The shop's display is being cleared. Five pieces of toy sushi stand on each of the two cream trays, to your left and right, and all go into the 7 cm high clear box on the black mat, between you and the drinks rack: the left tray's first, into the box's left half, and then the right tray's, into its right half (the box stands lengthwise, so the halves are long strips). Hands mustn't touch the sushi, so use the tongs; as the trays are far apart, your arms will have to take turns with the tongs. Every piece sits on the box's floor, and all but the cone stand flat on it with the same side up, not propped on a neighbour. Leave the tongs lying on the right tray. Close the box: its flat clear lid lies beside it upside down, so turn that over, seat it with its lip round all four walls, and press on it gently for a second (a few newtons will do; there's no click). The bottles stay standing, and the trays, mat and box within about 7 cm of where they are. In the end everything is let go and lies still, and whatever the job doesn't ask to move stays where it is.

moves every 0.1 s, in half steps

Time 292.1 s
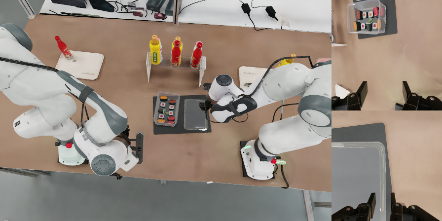C566 R569784374501600502600499497030e620628322 L459731318502587550496550413062e370628353

R503548499495504502500
R500544496495506502500
R498538495497506503500
R495534496497506503500
R495528496497506503500
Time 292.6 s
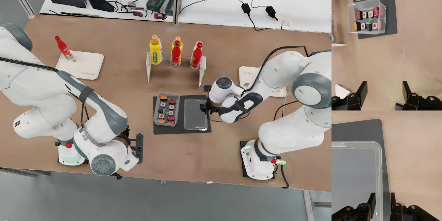C566 R571790375500600501600500497030e622630336 L459731318502587550496550413062e370628353

R492526492496506500500
R492524492496506500500
R490522494
R492522494
R492516492
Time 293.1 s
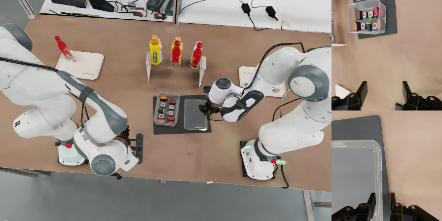C566 R570794375499600500600501496030e622632342 L459731318502587550496550413062e370628353

R494512493
R494508493
R495504496
R495504496
R495504496
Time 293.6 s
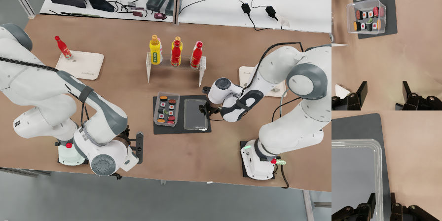C566 R570795374499600499600501495030e621633344 L459731318502587550496550413062e370628353

R496504494
R497504497
hold
hold
hold
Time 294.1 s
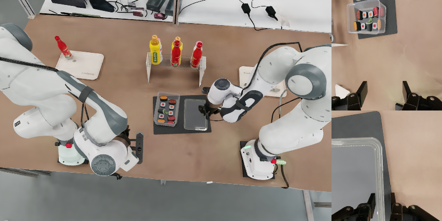C566 R570795374499600499600501494030e621633344 L459731318502587550496550413062e370628353

R500502500500500500470 L522500505511502500500
R501500498500500500470 L544502509520502500500
R501478498500500500471 L572504515533502499473
R505456498501500498485 L592508519544502499473
R507452499 L581510514541500500473
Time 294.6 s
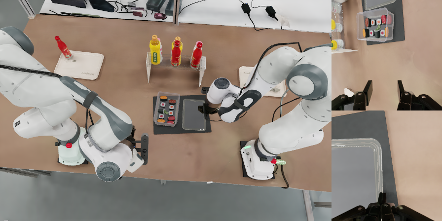C566 R567793373497600497600503493001e621632342 L467730321505580559495559420040e375626346

R519428506504496495500 L586512512545500501489
R532410511508496492500 L592512514548500500500
R537414511510496491499e480468299 L577508513539500499500
R537400511513496490499e486478278 L580508511540498497500
R530390510515496491499 L583506515540498497500
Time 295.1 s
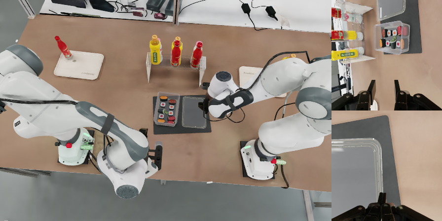C566 R566784373496600494600503492001e620628326 L480732323507566574494575434034e387626328

R524398506514496493499 L576504514538498496500
R510392506512498496499 L578508515538498496500
R503390503510500498499 L580510516538498496500
R496392500506500500499 L579512518538498496500
R486392498 L578512520538498496500
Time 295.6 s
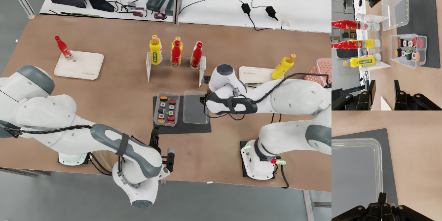C566 R566766374501600498600499492001e622628300 L494731326510547588495588453034e398632312

R478392495504500502499 L575514523538498496500e581560421
R473392493503502503499 L574514524538498496500e580564427
R478414491 L557516519529496497500
R474414489503504503499 L555520525528496496500
R471414486503506503499 L555518529529496497500
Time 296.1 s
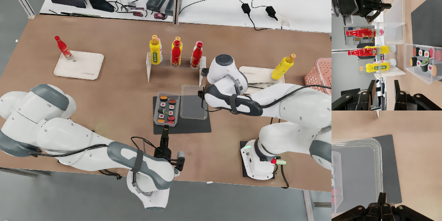C566 R561751375501600499600499492001e624630290 L505731329512529595496596471034e408640302

R468408484501506503499 L557518535532498496500
R476422486501506503499 L546520530527498498500
R482434486 L540524538527498498500
R490448487 L535522545525498497500
R493454486 L532520548526498496500
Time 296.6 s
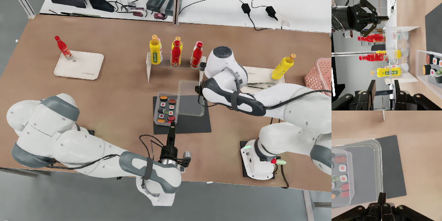C566 R555740375500600498599500489001e625631287 L513732335513514598498599486034e415647296

R495458487 L528520546523496497500
R498464488 L523520538519496497500
R503472488 L519520534514498497500
R507480488 L514518530512498498500
R509484489 L509518530512498498500
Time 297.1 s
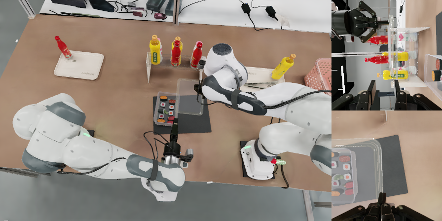C566 R554737375499600498599500489001e625631287 L516733340513505599499600495034e419651294

R509484489 L507518529509498499500
R508484490 L507518531509498499500
R505488493 L507520531509498499500
R502494494 L506520526509498499500
R500500496 L504520521507498499500
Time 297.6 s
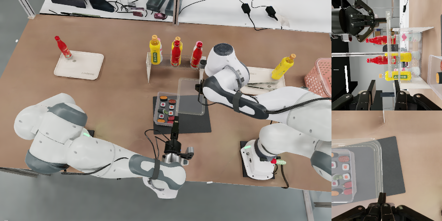C566 R555734374501600500599499489001e625633283 L517733342513502599499600498034e420653293

R498508495 L504520517
R497510497 L503518514
R499510497 L503516514
R497506501 L503516514
R497504503 L504514512
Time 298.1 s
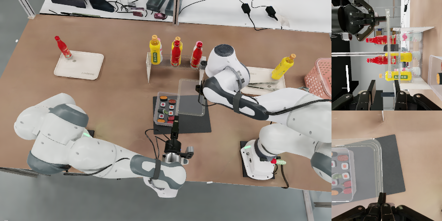C566 R555735373500600499599500488001e625633282 L517734344512500599500600500034e421654293

R496502505 L502512510
R496502505 L503506503
R497502503
hold
L497496497
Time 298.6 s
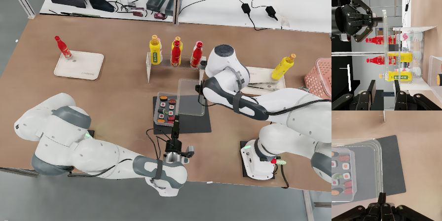C566 R555735373500600500599500489001e625633282 L517735345512499599500600501034e422656292

L496498498
L496498500
L496498500
L496498500
L496498500
L496498498
L496498498
L498498514
L501498529
L503498545
L505498556
L505502561
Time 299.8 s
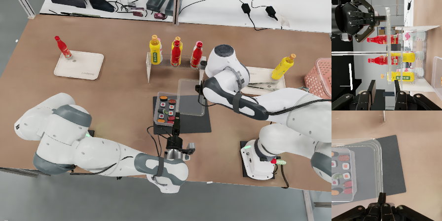C566 R555735373500600500599500489001e625633282 L518734349511497599500600503034e423655293

L506504559495502502500
L502506542493502501500
L500506526493504501500
L499506513493504501466
L500506506493504501466
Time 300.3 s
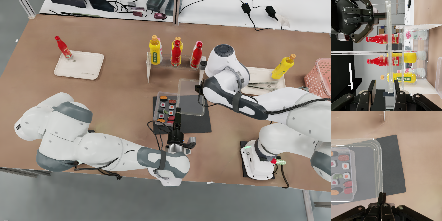C566 R555735373500600499599500489001e625633283 L519734355510497599500600503033e424655295

L498508506493504501467
L498506506496504500483
L498502506496502500491
L498502504496502498491
L498502504498502499492
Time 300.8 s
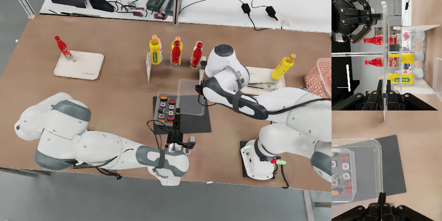C566 R555735373500600499599500489001e625633283 L519735355511500599499600500008e423654296

hold
hold
hold
hold
R498498499500502500517
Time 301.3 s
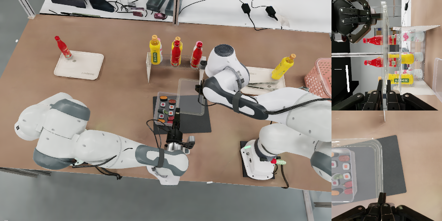C566 R555735373499600499599501489001e625633283 L519735356512500599500600500008e423653296

R500498500500502500517
R501498498500502500517
R501498498500502500506
L503500497
L503500497
L503500497
L503500497
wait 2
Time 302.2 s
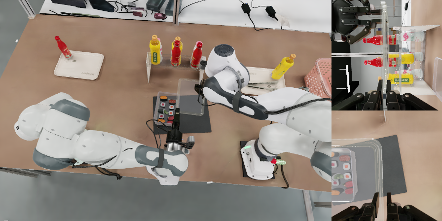C566 R555735373499600499599501488018e625633283 L518735356512500599500600500008e423653296

hold
R507478499
R511456500
R515438500
R519428501
